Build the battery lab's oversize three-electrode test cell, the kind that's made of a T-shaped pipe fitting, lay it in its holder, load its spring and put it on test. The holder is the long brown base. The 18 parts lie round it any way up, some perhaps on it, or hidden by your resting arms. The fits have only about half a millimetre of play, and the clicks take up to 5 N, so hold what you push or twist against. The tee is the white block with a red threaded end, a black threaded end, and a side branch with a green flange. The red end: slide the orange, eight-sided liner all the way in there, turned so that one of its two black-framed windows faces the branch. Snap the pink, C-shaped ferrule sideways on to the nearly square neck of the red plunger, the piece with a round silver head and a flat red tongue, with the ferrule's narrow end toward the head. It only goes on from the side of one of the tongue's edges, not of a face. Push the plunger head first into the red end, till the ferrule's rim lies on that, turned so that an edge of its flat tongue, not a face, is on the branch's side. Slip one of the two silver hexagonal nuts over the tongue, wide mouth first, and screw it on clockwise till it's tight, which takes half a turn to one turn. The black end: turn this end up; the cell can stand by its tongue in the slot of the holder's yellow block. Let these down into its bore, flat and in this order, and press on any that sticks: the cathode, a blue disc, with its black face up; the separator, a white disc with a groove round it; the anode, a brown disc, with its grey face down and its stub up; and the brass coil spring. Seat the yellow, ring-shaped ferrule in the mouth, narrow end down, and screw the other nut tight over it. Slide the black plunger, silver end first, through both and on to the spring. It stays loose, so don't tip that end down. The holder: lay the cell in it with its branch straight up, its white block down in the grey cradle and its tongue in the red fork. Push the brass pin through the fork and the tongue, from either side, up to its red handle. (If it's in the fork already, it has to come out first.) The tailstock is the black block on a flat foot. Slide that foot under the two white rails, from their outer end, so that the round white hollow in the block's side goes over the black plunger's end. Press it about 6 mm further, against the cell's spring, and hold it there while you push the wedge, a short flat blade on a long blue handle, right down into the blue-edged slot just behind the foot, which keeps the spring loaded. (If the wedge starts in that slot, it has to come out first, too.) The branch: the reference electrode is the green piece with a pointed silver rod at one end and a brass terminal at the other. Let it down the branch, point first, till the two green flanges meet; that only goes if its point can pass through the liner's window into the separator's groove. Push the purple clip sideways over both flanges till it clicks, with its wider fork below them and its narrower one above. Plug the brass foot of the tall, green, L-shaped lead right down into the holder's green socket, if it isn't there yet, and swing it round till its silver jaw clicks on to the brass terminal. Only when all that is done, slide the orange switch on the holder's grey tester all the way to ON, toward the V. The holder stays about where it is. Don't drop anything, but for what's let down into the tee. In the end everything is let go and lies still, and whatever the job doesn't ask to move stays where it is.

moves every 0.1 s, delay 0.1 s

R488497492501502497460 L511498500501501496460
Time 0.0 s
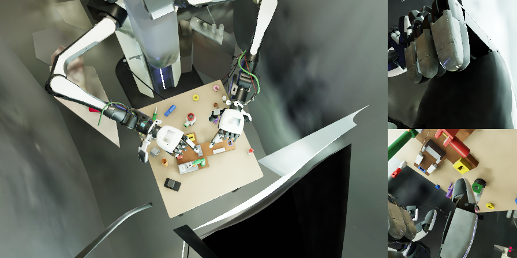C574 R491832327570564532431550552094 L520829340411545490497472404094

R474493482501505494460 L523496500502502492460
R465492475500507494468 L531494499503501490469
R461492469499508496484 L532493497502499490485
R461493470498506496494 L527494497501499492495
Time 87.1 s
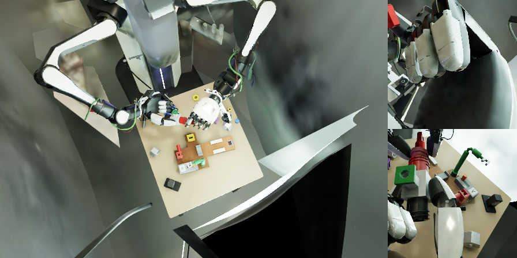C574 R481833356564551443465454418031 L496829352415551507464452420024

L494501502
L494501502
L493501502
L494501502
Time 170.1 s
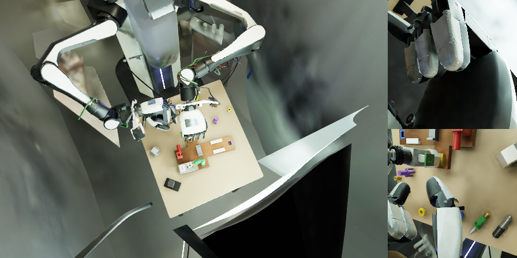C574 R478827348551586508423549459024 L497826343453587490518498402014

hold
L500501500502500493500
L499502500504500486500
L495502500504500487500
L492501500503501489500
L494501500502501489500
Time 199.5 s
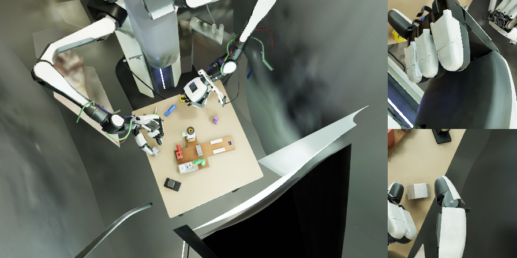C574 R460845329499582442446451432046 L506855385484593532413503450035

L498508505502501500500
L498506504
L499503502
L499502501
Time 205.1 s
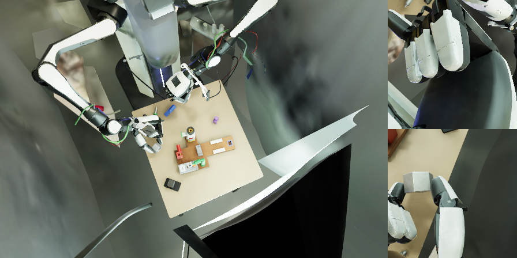C574 R460849331503589454437466430037 L488841385477593529417496445024

R508485509509504492490 L506464483494495499500
R508485509509504492490 L505464483495494500500
R509485509508504492490 L505465483496493501500
R509485509508504491490 L506466481495491500500
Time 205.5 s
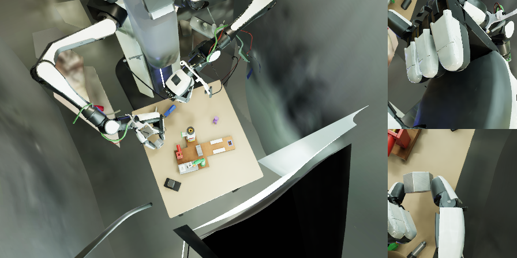C574 R463844334509593465430481431037 L489828379476595521421494438024

R509485510509504491490 L506466478495489500500
R508486509509504492490 L504468479495490500500
R508485511509504491490 L503470476497488500500
R510482512511505490490 L504472473498485501500
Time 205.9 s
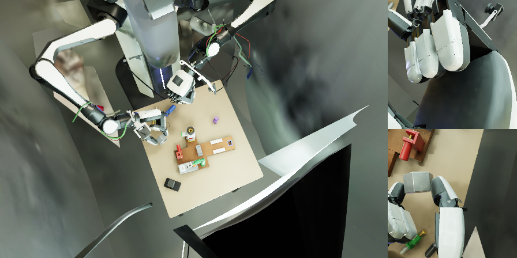C574 R466839338518595476424498435037 L492816372472595513432490427024

R507488510508503493490 L502481480498490500500
R507487510508504492490 L501487482500490500500
R509483512511505490490 L501489481502485502500
R511480515513506489490 L503491476502483501500
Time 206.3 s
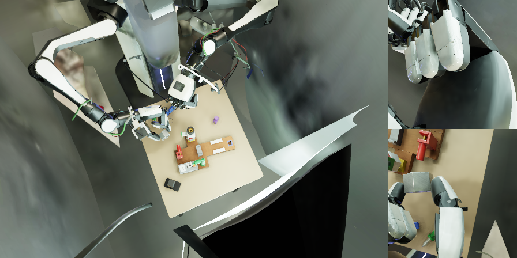C574 R469834341527595488420515441037 L493809364468595508447489416024

R511480515512506489490 L502495477503483501500
R511481515513506489490 L500500479503483502500
R511481515513506488490 L500502480503483501500
R508487510507503492490 L500507481503484501500
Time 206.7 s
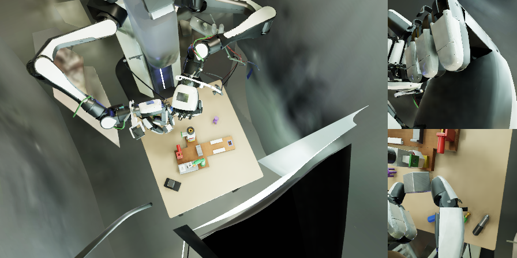C574 R473828346538592500419534452037 L495807356464593503469491406024

R503494506502500497490 L500510482503483502500
R501497502 L501513483503483502500
R501497500 L501515483503482501500
R501497501 L501519484502483501500
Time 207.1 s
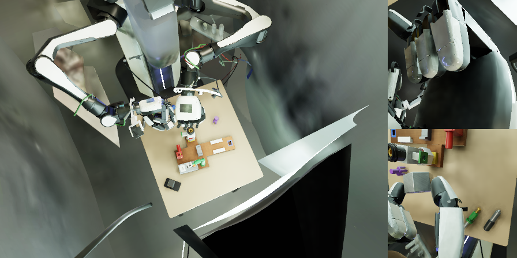C574 R475826348544590505420542457037 L497811348460591496497494400024

R501497500 L499519487502485500500
R501497500 L499516491502490500500
R500498500 L498514494501495500500
L499513497500497499500
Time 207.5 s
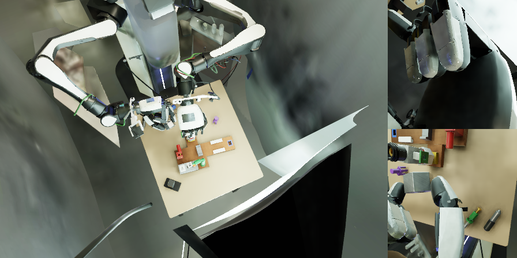C574 R475825348544590505420542457037 L498817344460591490515496401024

L500512499
L499511499501499500500
L499509499
L500509499501499500500
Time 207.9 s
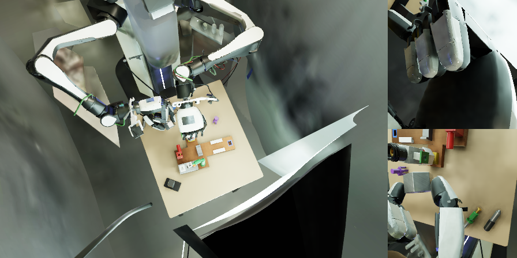C574 R475825348544589505420542457037 L497821343460591489518496402024

L500509499501499499500
L500507499
L499504499
L499502499
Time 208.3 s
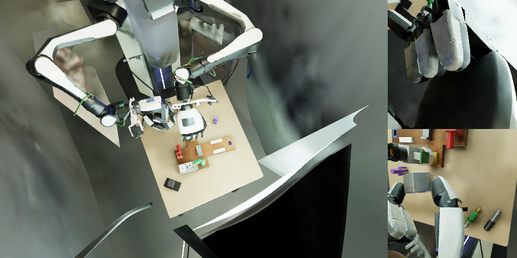C574 R475825348545589505420542457037 L497824343461591490519497402024

hold
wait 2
L501503500500499501500
L501505500499498502500
L502506501
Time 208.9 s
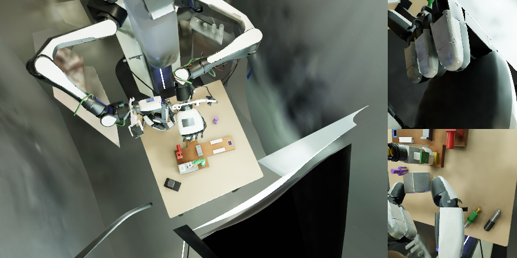C574 R475825348545589505420542457037 L497824342460591489520497402024

L502506501
L501507501
L501507501
L501505501
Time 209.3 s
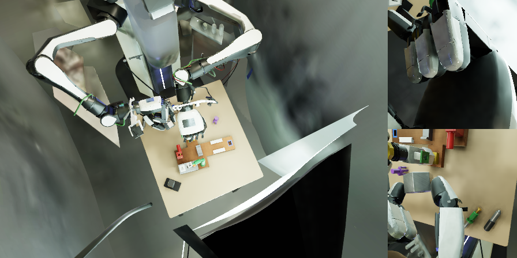C574 R475825348545589505420542457037 L497827342459591488521496402024

L501502501
L500502501
L500502502
L500502502
L501502502
L500502501
L500502501
L500502501
L500502501
L500502501
L500502501
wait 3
L500500500500500500520
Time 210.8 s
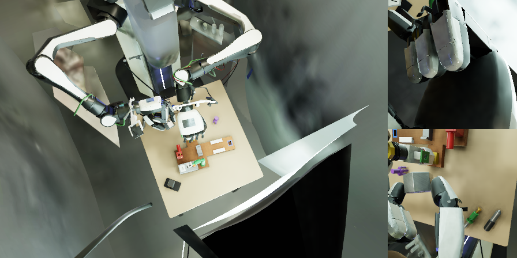C574 R475825348545589505420542457037 L497827342460591487521495402024

R500501499 L500499499500500500520
R504497498505499504490 L500485499500500500511
R507493497510499508490 L501467496498500500508
R511487491509500507490 L508461497498500504506
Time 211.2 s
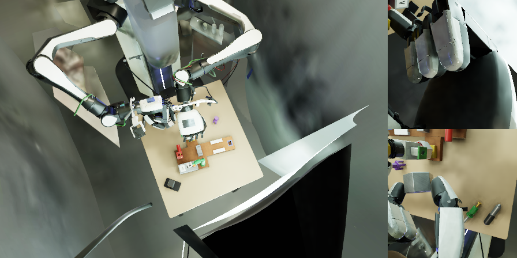C574 R475826350539591513419541458037 L497827344459591491520500402032

R512485489508501506490 L517463499499500508505
R512487489509501507490 L530476504501500512500
R513487491510500507490 L539486506503500514500
R515487491510499506490 L544491508504499515500
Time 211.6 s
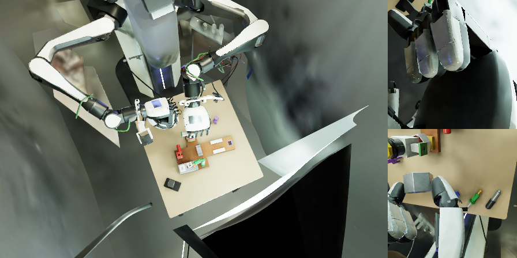C574 R477822348527592528414536465037 L501818346448585498516507402033

R516488491510499506490 L545492507504498516500
R517489491511499508490 L544494505503498515500
R517490492512499508490 L542498504503497515500
R518490492512498508490 L538506504503497513500
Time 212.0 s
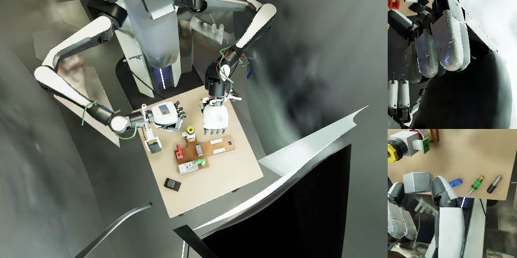C574 R481820346514588545409530470037 L513818352431572509509521403033

R518492493513498508490 L536513503503498512500
R517493494511498507490 L528524502502498506500
R516495495510498507490 L521531499499496501500
R513496496508498506490 L513530500
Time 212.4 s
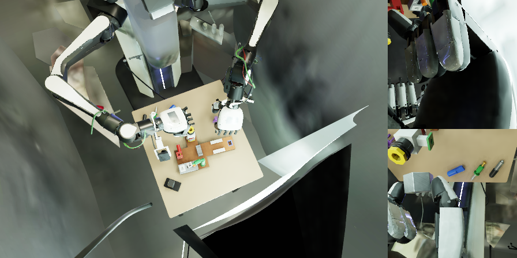C574 R485817344503580560406523474037 L523826354422561511507527404033

R514496495510498507490 L506516500
R515497495513498509490 L503503498
R517498494513498510490 L502497496
R518498495513498510490 L502497496
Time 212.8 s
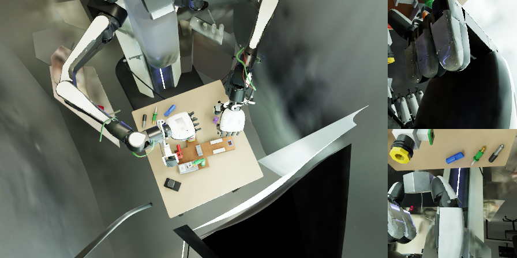C574 R489816343493568573404516476037 L525832355422561511508528404033

R518499496514498510490 L502497496
R518500496514498510490 L502496497
R518502496514498510490 L501497498
R517503497514498510490 L500498498
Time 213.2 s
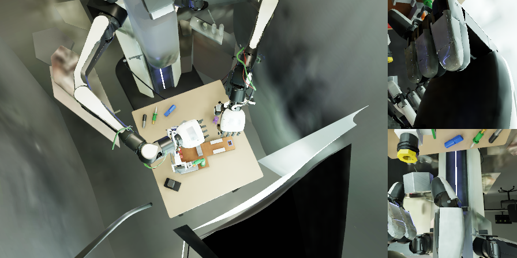C574 R493815341483551585403507476037 L525832354422562511508526404033

R513503499508498506490
R510505500504499502490
R506506501503499502490
R504508499503500502490
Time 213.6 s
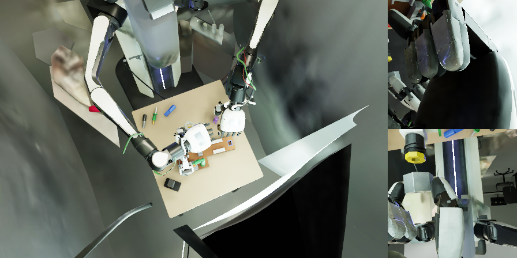C574 R497817340478540589403503475037 L526831354422562510508526404033

R504509499502500502490
R504509500502500502490
R504506501
R503503501
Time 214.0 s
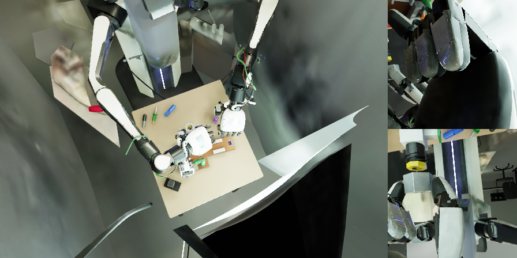C574 R497819339477537590403501475037 L526831354422562510508526404033

hold
hold
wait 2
R500503501
R500505501501500501490
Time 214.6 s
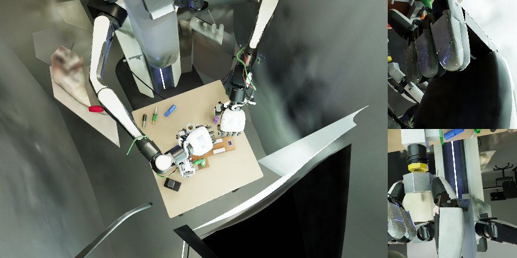C574 R498820340477537590403501475037 L526831354422562510508526404033

R500507501
R501508501
R500508501
R500508500
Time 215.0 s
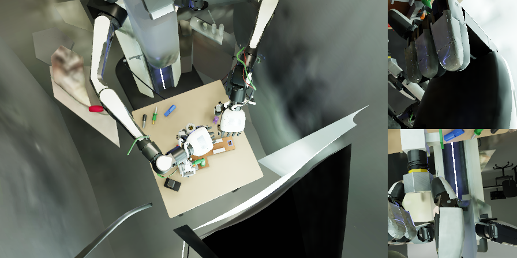C574 R498823340476536590403500475037 L526831354422562510508526404033

R500508500
R500508500
R500505500
hold
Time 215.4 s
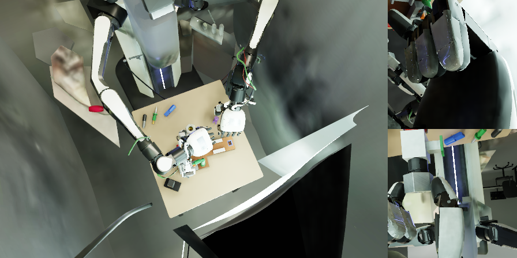C574 R498826340476536590403500475037 L526831354422562510508526404033

hold
hold
R501501500
R501502500
R500502499501508500490
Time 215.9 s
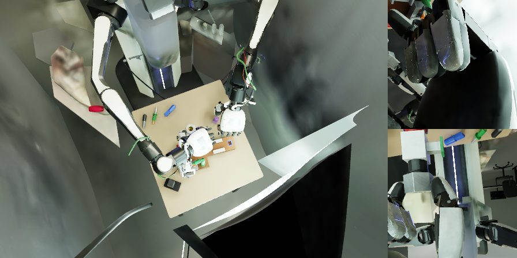C574 R498826340476535591403500475037 L526831354422562510508526404033

R498502498501516501490
R494503498500520501490
R493502496499521500490
R492502497498521500490
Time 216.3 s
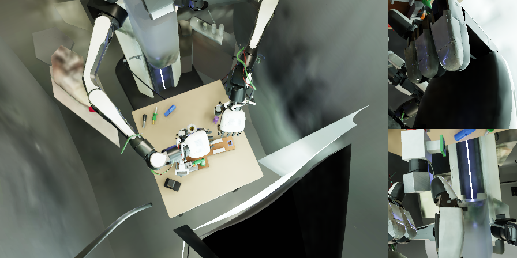C574 R499826340492533594400500491037 L526831354422562510508526404033

R493502497498521501490
R493502498498521501490
R493502498498521501490
R493502499498521501490
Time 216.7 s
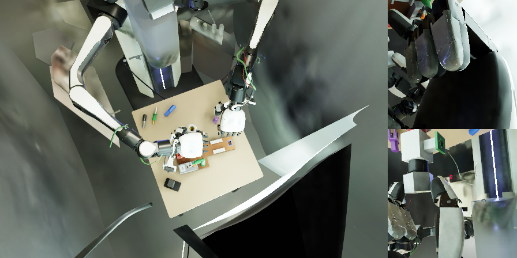C574 R498826340521534592402500522037 L526831354422562510508526404033

R493502499498521501490
R493502499498521501490
R493502499498521502490
R493502499498521502490
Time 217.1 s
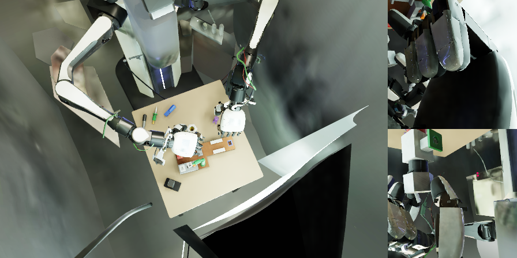C574 R497826340545535582413500549037 L526831354422562510508526404033

R494502500497520501490
R494503501498521501490
R495503501499521501490
R495502501498520500490
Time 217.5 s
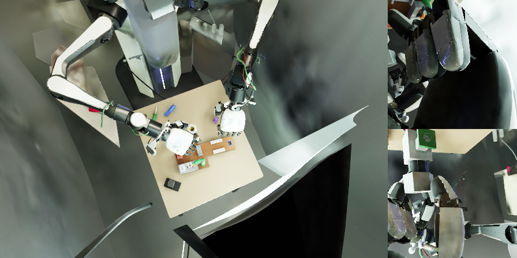C574 R497826340566535566430499571037 L526831354422562510508526404033

R495502502499519500490
R496503503500519500490
R498503505500519500490
R498503505500519501490
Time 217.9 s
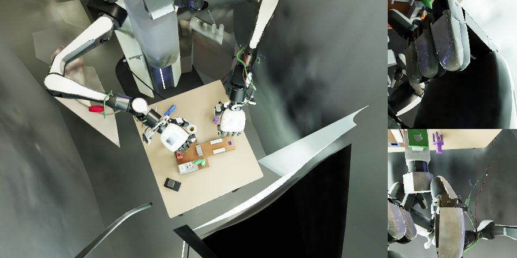C574 R496826340582535545452500588037 L526831354422562510508526404033

R498503504500520501490
R499502505500519500490
R500502506499519500490
R501502506500519501490
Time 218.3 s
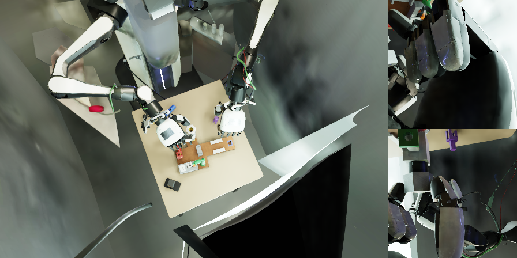C574 R495826340592534521478500598037 L526831354422562510508526404033

R502502507500519501490
R502502506500511501490
R503502505500503501490
R501501503
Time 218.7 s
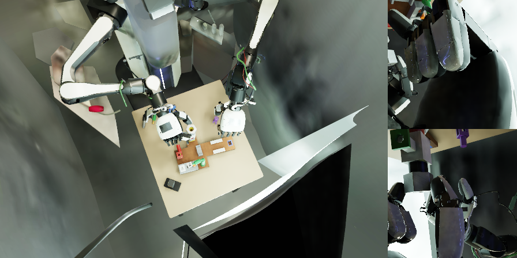C574 R496826342594535502498500600037 L526831354422562510508526404033

hold
hold
hold
R500500500500500500527
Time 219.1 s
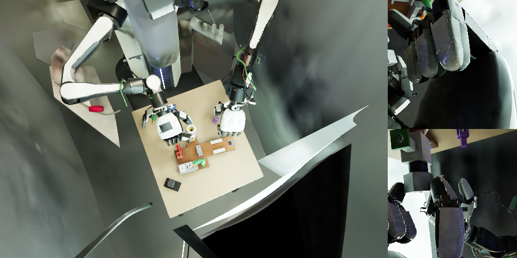C574 R495826341594535501499500600037 L526831354422562510508526404033

R501499499500500500527
R502499499500492503517
R503498498499485505511
R503496496499482505508
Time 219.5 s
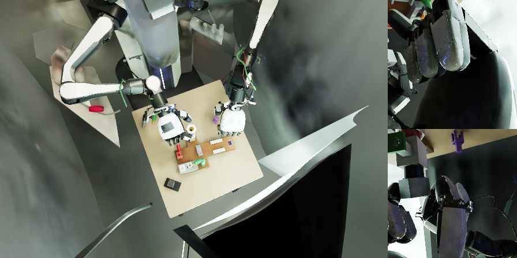C574 R496828343591539509490499599049 L526831354422562510508526404033

R501495493499483505506
R502495493498483505505
R503495494498482505505
R503496496498482505500
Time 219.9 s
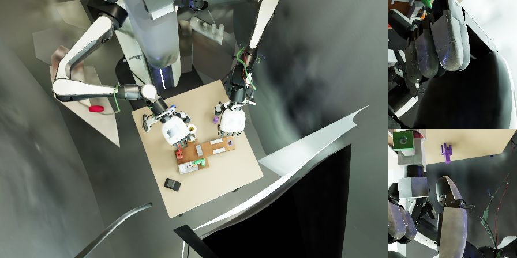C574 R496828343583548529468499595052 L526831354422562510508526404033

R504495496497482504500
R504496496497482504500
R504496497497482504500
R504496497496482503500
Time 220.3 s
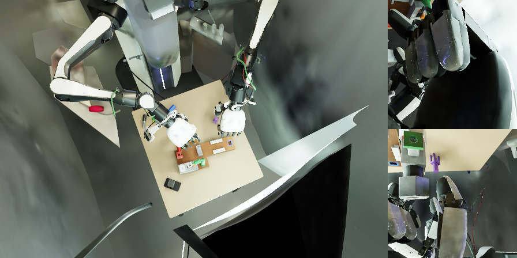C574 R497828343565558549441497581052 L526831354422562510508526404033

R505496497496482503500
R504496498496483503500
R506495498496483502500
R505495498495482502500
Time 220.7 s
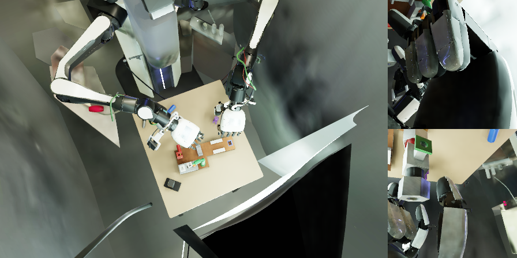C574 R496829342548565559424497565052 L526831354422562510508526404033

R505496498495483501500
R505496499496483501500
R504497499496483502500
R504497499496483502500
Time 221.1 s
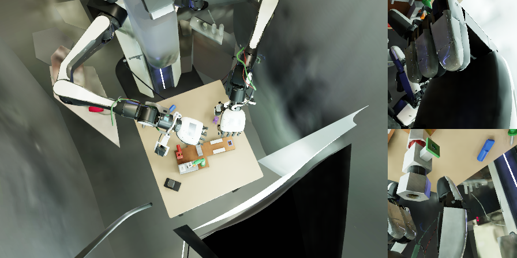C574 R497828342527572563409498542052 L526831354422562510508526404033

R503497500495483502500
R503498500497483501500
R502498500500482500500
R502499499502483500500
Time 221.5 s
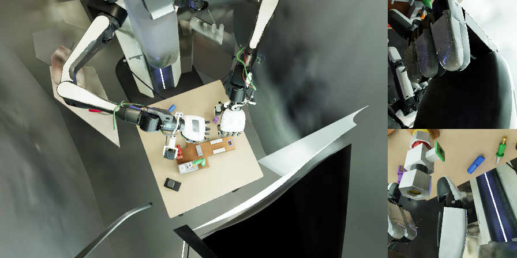C574 R497828342509578562402498517052 L526831354422562510508526404033

R501500498502483501500
R502499498501482501500
R503499499501481501500
R503499500501481500500
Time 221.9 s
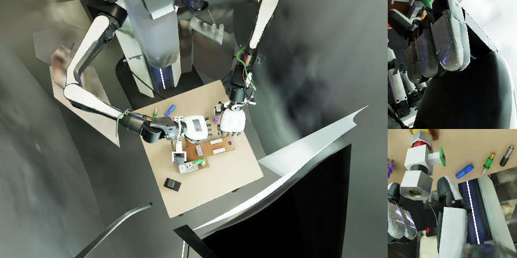C574 R497828342491577564401498488052 L526831354422562510508526404033

R502499500501481501500
R502499500501482501500
R503500500500482501500
R503500501501481501500
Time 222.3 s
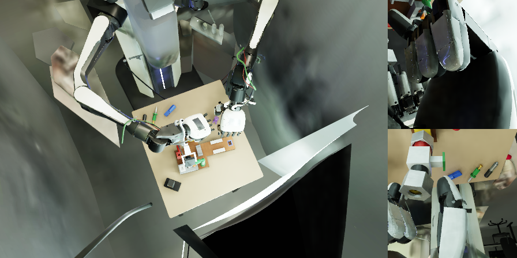C574 R497827342477576560406498466052 L526831354422562510508526404033

R503499501501480501500
R503499501500488501500
R503499501500496501500
hold
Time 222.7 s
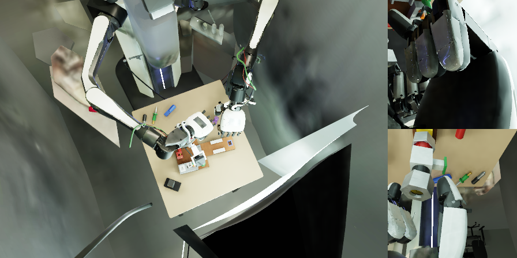C574 R498828342463576554416498445052 L526831354422562510508526404033

hold
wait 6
R499500499500497506496
R499500499499494512500
R503499500499496508472
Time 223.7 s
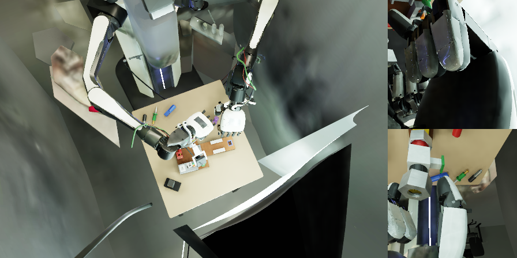C574 R497828342457573553418493443052 L526831354422562510508526404033

R506498503500498502473
R503499502500499500482
R501500501500500500493
R500500500500500499493
